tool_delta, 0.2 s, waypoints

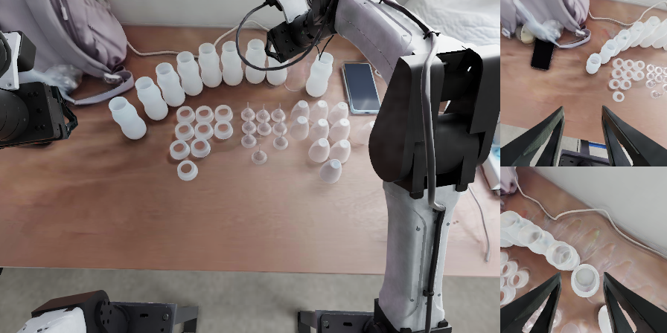R 63 451 524, -42 76 50, 78 2 62, 59. L -291 335 233, -9 86 49, 98 0 18, 52. Camera 564, 0 90 43, 100 1 0

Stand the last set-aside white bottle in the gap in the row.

R527510449498503499501 L500500500500500500501
